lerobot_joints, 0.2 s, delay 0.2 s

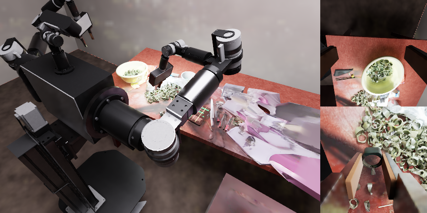R joints 14 84 -13 -83 104 63 -5, 461 -88 148, 11 27 -96, 98 -19 6, 22. L joints -15 48 -23 -99 84 -117 21, 426 455 314, 21 3 -98, 96 19 21, 74. Camera -273 -624 872, 58 41 -70, 58 -82 0
{"right_j1.pos": 14.0, "right_j2.pos": 84.0, "right_j3.pos": -13.4, "right_j4.pos": -83.1, "right_j5.pos": 104.0, "right_j6.pos": 63.3, "right_j7.pos": -5.1, "right_grip.pos": 29, "left_j1.pos": -15.4, "left_j2.pos": 47.6, "left_j3.pos": -23.3, "left_j4.pos": -98.5, "left_j5.pos": 84.4, "left_j6.pos": -116.5, "left_j7.pos": 21.2, "left_grip.pos": 100}

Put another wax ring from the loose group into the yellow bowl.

{"right_j1.pos": 15.3, "right_j2.pos": 84.4, "right_j3.pos": -10.2, "right_j4.pos": -82.1, "right_j5.pos": 101.4, "right_j6.pos": 55.5, "right_j7.pos": 3.3, "right_grip.pos": 0, "left_j1.pos": -15.4, "left_j2.pos": 47.6, "left_j3.pos": -23.3, "left_j4.pos": -98.5, "left_j5.pos": 84.4, "left_j6.pos": -116.5, "left_j7.pos": 21.2, "left_grip.pos": 99}
